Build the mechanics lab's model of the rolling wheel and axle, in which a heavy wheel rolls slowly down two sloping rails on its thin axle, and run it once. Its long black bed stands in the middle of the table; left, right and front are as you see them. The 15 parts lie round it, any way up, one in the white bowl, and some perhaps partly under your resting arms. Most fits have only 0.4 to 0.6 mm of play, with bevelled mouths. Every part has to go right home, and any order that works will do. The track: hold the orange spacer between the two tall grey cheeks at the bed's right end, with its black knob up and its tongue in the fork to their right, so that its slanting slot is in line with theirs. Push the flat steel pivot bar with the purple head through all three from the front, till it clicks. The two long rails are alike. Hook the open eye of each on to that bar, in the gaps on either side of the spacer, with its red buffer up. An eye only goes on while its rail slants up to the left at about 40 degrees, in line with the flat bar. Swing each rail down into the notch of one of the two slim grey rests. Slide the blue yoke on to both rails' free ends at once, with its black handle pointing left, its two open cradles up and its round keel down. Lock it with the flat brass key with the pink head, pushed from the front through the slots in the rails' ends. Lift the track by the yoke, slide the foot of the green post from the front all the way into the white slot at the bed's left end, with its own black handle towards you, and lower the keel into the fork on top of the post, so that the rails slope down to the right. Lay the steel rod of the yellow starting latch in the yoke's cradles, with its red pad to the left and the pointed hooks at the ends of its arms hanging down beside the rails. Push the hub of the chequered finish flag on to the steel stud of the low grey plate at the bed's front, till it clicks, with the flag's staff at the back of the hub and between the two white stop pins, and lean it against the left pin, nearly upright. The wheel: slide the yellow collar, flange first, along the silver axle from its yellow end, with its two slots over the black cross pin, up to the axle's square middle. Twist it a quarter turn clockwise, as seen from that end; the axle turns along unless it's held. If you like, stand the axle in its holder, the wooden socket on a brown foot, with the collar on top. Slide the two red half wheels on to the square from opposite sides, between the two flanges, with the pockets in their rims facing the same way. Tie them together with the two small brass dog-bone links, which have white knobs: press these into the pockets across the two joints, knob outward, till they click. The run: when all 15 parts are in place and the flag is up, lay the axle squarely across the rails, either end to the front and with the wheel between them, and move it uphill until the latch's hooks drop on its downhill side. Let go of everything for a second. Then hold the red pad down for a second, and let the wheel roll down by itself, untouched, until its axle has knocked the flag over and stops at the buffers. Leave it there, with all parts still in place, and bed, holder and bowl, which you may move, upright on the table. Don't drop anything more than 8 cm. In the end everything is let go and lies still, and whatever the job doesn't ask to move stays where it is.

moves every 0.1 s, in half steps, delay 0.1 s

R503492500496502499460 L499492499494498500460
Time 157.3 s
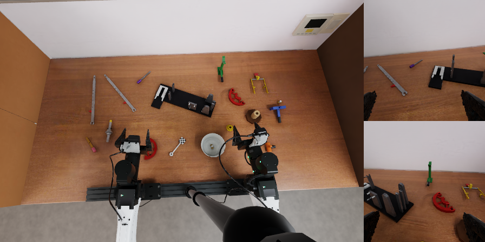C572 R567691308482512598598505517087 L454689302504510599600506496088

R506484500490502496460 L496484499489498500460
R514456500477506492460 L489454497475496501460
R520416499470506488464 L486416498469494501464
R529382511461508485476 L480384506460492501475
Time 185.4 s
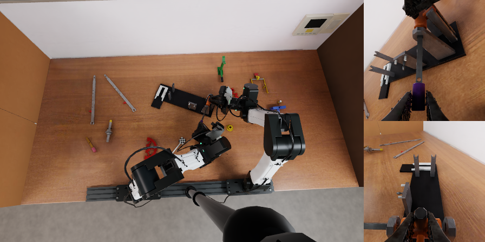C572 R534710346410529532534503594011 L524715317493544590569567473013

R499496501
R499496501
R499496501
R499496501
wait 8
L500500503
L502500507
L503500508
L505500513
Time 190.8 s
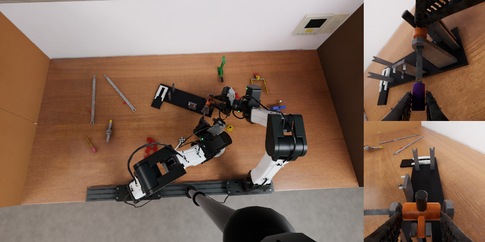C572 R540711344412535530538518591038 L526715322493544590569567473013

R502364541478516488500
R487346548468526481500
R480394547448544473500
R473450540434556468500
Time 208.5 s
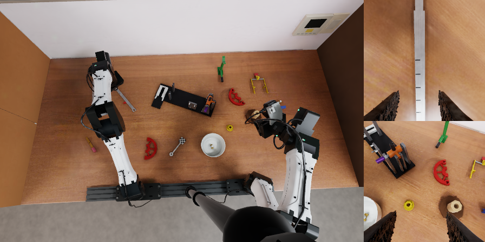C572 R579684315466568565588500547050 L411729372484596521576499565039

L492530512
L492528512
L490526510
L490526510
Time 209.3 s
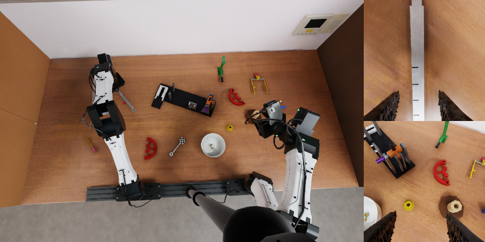C572 R579684315466568565588500547050 L411733373484596521576499565039

L492514506
L492514506
L492514506
L493512502
L494508500
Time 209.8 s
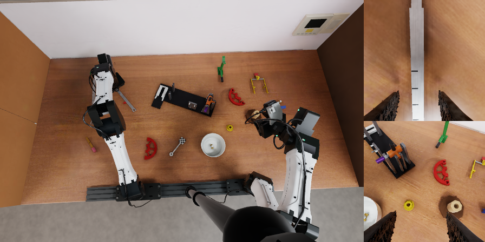C572 R579684315466568565588500547050 L410735373484596521576499565039

hold
hold
hold
hold
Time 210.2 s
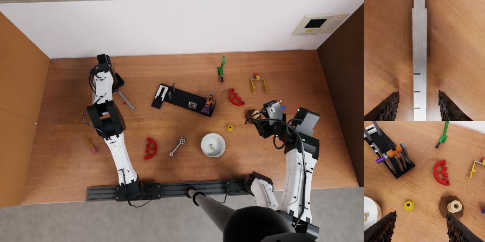C572 R579684315466568565588500547050 L410735373484596521576499565039

hold
L501500501500500500462
L501500501500500500462
L501500499500500500485
L501500499500500500488
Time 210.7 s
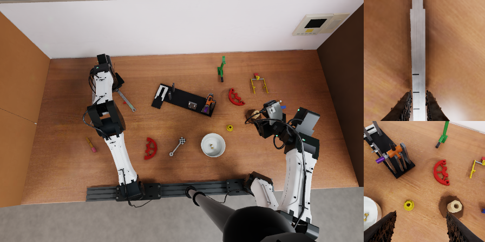C572 R579684315466568565588500547050 L410735374484596521576498565013

L501500499500500500488
L501500499500500500488
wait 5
L503502497
L503502497
L501502496
R493488507504492493500 L501496496
R486478515507486487500 L501492496
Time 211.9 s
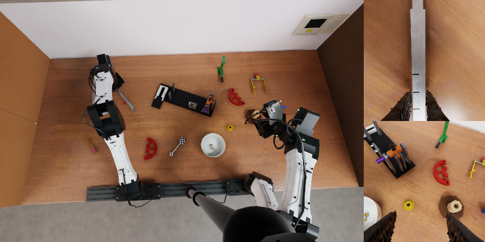C572 R579684315466568565588500547050 L410735374484596522576498565013

R467442535519468466500 L503476497
R452412554530454448500 L503462497
R434392564542442432480 L518436498501498499490
R424388563549440422480 L533412503506494497490
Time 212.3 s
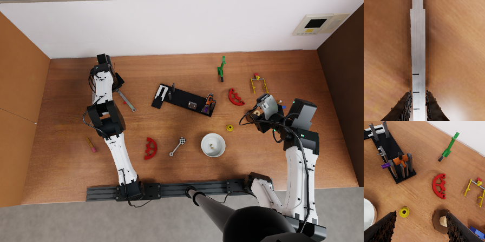C572 R569672322464566566573477564041 L410735373485597520576499565013

R407424555557440419490 L562380504508486494490
R398456552564440418500 L592350505514480491490
R385484531567444420500 L616326508524474489490
R376504517569448422500 L625312502529468489490
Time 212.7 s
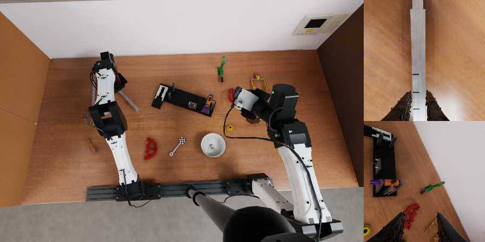C572 R548657330459552575531430565031 L421725369488598514572499570013

R391518499560460431500 L624320477524464487490
R411512490555470442500 L620344454515462484490
R445510489543484455500 L619370439509460481490
R463508490533490465500 L617382429508460480490
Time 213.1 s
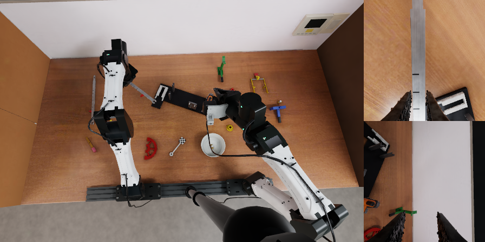C572 R527657328452539579495409542031 L441701364491597520560489579013

R480508492525496474500 L618392413507456479490
R483506492519496480500 L618398402508454477490
R484508491515496484500 L612416391508452477490
R484506491515496487500 L604432384505452477490
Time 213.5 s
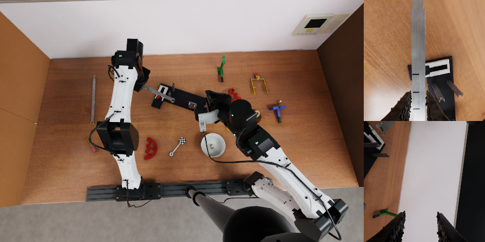C572 R522656326451534580485406530031 L462687347497598521541483589013

R483508489515496487500 L585450387501456479490
R484508488514498488500 L571460399502458480490
R485510486514498488500 L553472412501464484490
R487510488512498490500 L545476424501468484490
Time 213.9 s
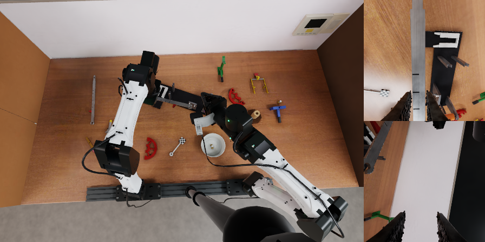C572 R518656324449530581481405523031 L473684331500598519524482595013

R488512486512498490500 L535478437502472486490
R488512486512498490500 L528480444503476489490
R488514483512498490500 L524480454503482491490
R491514483512498490500 L522480460503486491490
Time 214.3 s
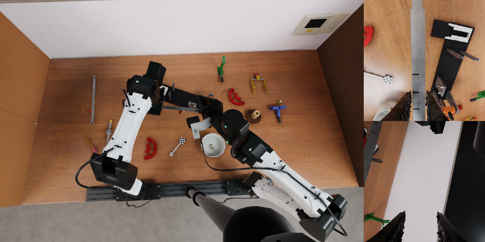C572 R515656321447527581478404518031 L476684324502598518514482597013

R491516483511500491500 L516482471504488493490
R494514483511500491500 L512482478503492494490
R494516483511500491500 L508482486504494496490
R494516483511500491500 L508482488
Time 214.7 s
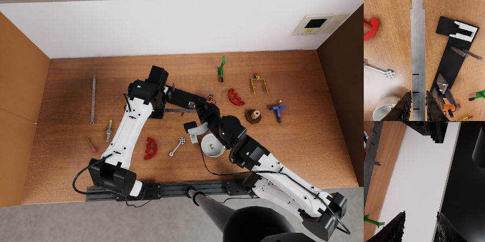C572 R513657318446523581475404511031 L477684321503598518509482598013

R494516483511500491500 L507482490
R494516483511500491500 L507482490
R495516482511500491500 L507480490
R497516480511500491500 L505484491
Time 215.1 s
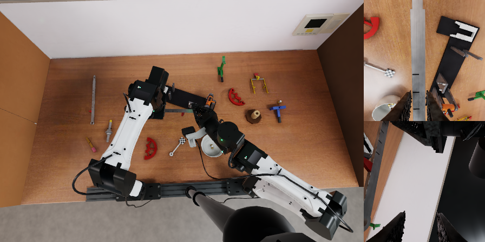C572 R511658315444521580474404506031 L478682320503598519508480598013

R495518479513500493500 L503490494
R495518476513500493500
R494522472514498491500
R495522468515498490500
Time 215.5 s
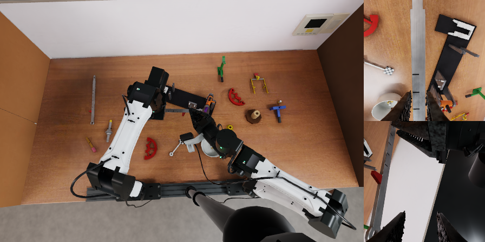C572 R508659309441516579472404499031 L478681320504598521508479597013

R495524459518498490500
R493528452521498490500
R490544461521498490500
R487558473519500488500
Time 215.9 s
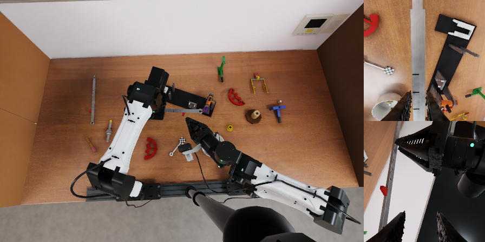C572 R505661301437506577474404486031 L478681320504598521508479598013

R487570499511504486500
R486576517505506486500
R489574523501506487500
R492566523501504490500
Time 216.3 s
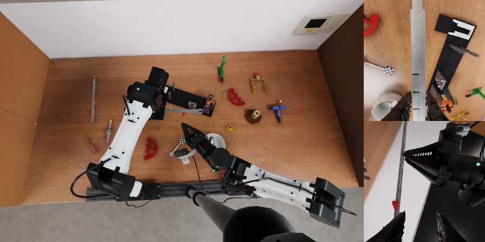C572 R501669302437505577472406483031 L478681320504598521508479597013

R495560526501504490500
R494556524500502492500
R491546524500500492500
R486534523500498492500
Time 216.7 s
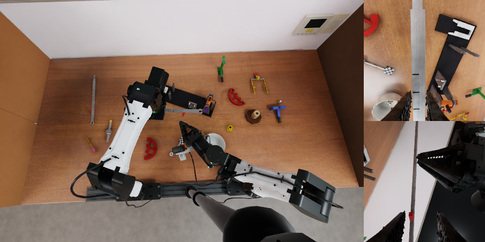C572 R500676307439506579469406484031 L478681320504598520508479598013

R484524523501498493500
R481510523
R478496523
R478488523
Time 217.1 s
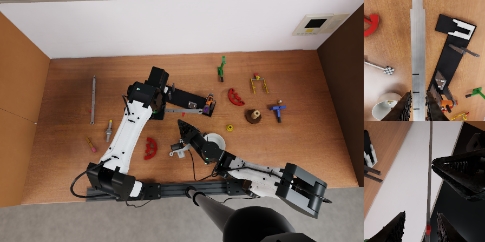C572 R498680310439509579467407485031 L478681320504598521508479597013

R482486516
R485488513
R489488509
R492488509
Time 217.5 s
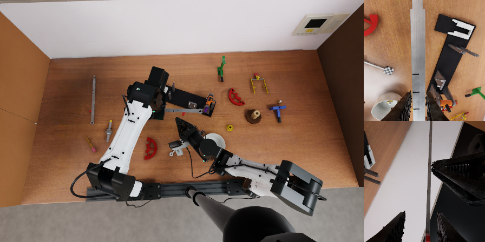C572 R496680311439509579467407485031 L478681320504598521508479597013

R493490507
R493490507
R494490506
R494488506
R496490504
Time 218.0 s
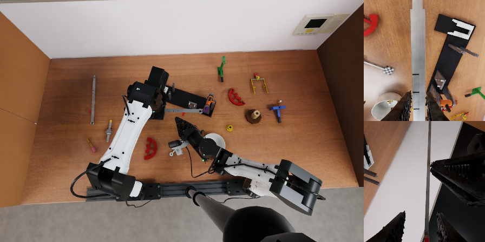C572 R496679312439508579467407484031 L478681320504598521508479597013

R497494503
hold
hold
hold
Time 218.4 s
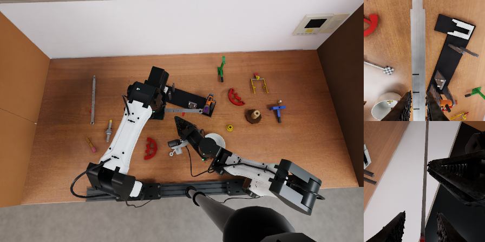C572 R496679312439507579467407483031 L478681320504598521508479597013

hold
R496500504
R493498510500500503500
R485498522499500504500
R481498526
R482498522
